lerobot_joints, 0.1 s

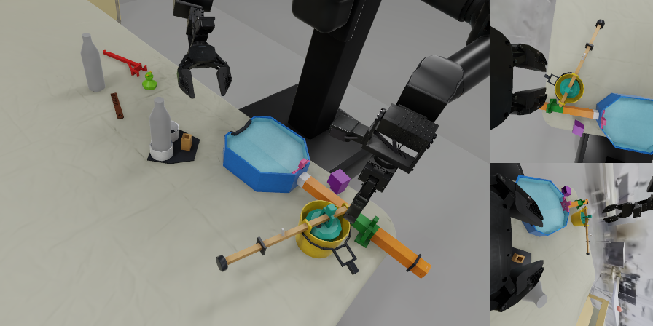R joints -35 -46 54 -116 -42 36 14, 434 19 212, 33 77 -55, 92 -38 1, 82. L joints -96 81 -108 -88 7 19 -71, 417 545 235, 2 0 -100, -98 -21 -2, 43. Camera 989 687 865, -52 -46 -72, -75 65 13
{"right_j1.pos": -34.9, "right_j2.pos": -46.0, "right_j3.pos": 54.4, "right_j4.pos": -116.0, "right_j5.pos": -41.8, "right_j6.pos": 35.5, "right_j7.pos": 14.1, "right_grip.pos": 100, "left_j1.pos": -96.3, "left_j2.pos": 80.8, "left_j3.pos": -107.5, "left_j4.pos": -88.1, "left_j5.pos": 6.7, "left_j6.pos": 19.0, "left_j7.pos": -71.4, "left_grip.pos": 52}

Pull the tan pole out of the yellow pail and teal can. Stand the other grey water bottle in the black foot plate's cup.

{"right_j1.pos": -31.3, "right_j2.pos": -50.9, "right_j3.pos": 51.0, "right_j4.pos": -119.0, "right_j5.pos": -45.3, "right_j6.pos": 34.6, "right_j7.pos": 10.2, "right_grip.pos": 100, "left_j1.pos": -96.4, "left_j2.pos": 79.2, "left_j3.pos": -106.4, "left_j4.pos": -87.0, "left_j5.pos": 10.3, "left_j6.pos": 22.5, "left_j7.pos": -69.9, "left_grip.pos": 51}
